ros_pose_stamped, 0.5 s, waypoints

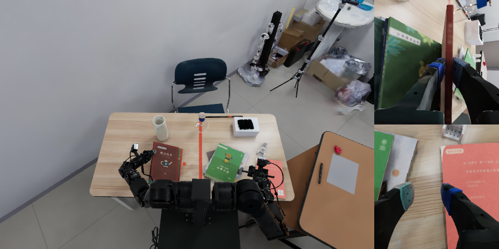R 244 -314 93, 69 -13 -71, -19 -98 -1, 30. L 316 269 132, 68 -63 -38, 0 -52 86, 7. Camera -174 41 1218, 53 3 -85, 3 -100 -2
right_pose: {position: {x: 0.2440, y: -0.3140, z: 0.0929}, orientation: {x: 0.921, y: -0.090, z: 0.378, w: 0.031}}
right_gripper: {position: 0.0305}
left_pose: {position: {x: 0.3160, y: 0.2691, z: 0.1318}, orientation: {x: 0.812, y: 0.180, z: 0.315, w: 0.458}}
left_gripper: {position: 0.0073}

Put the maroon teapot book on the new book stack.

right_pose: {position: {x: 0.2440, y: -0.3138, z: 0.0928}, orientation: {x: 0.921, y: -0.090, z: 0.378, w: 0.031}}
right_gripper: {position: 0.0300}
left_pose: {position: {x: 0.3195, y: 0.2821, z: 0.0910}, orientation: {x: 0.880, y: 0.121, z: 0.341, w: 0.308}}
left_gripper: {position: 0.0257}
